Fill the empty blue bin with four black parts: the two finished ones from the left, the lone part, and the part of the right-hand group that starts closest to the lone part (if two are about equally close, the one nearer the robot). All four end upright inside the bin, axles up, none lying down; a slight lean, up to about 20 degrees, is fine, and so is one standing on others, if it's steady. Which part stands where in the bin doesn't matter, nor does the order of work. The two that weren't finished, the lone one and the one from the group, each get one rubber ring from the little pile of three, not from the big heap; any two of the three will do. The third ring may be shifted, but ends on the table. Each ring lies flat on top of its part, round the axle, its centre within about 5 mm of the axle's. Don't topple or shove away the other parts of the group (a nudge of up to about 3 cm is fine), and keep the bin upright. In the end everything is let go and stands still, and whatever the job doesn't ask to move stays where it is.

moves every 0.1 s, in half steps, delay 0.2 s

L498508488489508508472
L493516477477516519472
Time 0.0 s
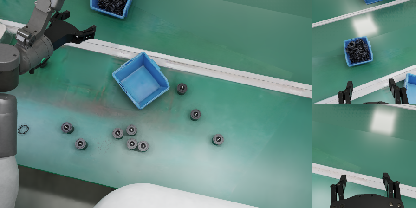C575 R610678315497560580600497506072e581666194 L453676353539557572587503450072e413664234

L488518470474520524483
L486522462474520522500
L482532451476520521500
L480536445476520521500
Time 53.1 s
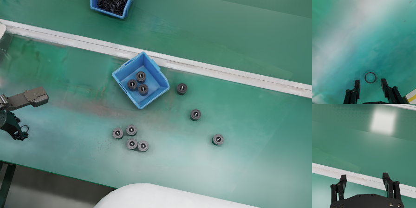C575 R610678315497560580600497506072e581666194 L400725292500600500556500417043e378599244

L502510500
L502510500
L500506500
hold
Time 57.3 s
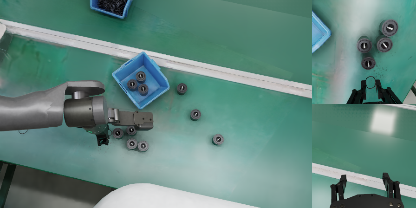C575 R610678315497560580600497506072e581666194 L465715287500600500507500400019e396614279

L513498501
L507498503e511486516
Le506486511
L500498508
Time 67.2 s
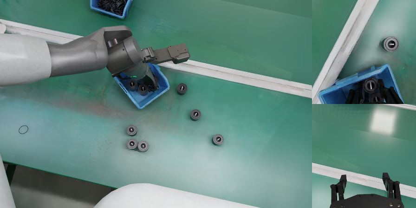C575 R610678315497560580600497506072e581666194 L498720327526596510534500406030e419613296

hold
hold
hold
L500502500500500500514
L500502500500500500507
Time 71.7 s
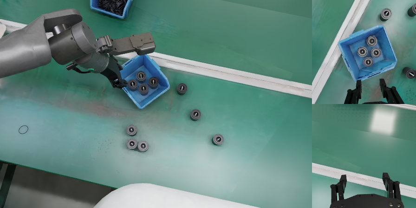C575 R610678315497560580600497506072e581666194 L477698323526596510534500406037e398599283

done
